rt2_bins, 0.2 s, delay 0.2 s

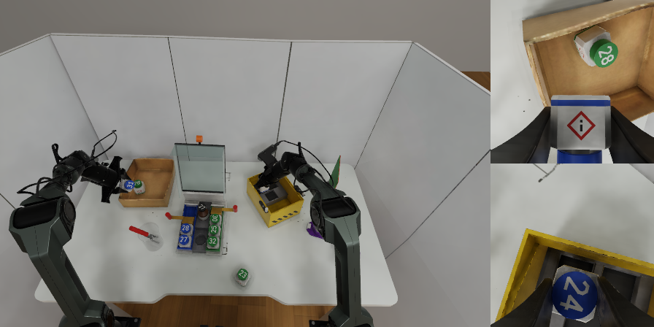R 516 -126 106, 33 34 -88, 69 -72 -2, 33. L 458 388 136, 32 -24 -92, 93 -10 35, 40. Camera -103 -45 923, 65 -1 -76, 1 -100 2

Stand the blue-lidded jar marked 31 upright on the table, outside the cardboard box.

0 128 128 125 127 127 128 255 126 128 128 125 129 131 255
